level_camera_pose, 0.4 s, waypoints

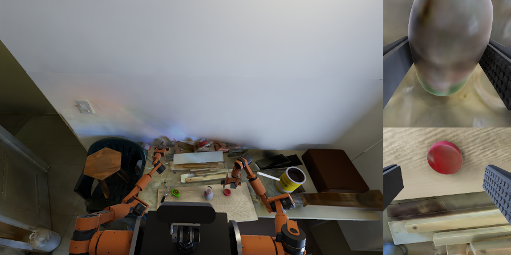R 281 1196 481, 1 100 0, -100 1 4, 71. L -242 1258 874, 2 58 81, 100 0 -2, 55. Camera 1319, 1 75 66, 100 -1 0
R570799370501600500400501504071 L440814469502558581600500498055

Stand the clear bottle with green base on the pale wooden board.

R570799370501600500400501504073 L439804465502558581600500498014
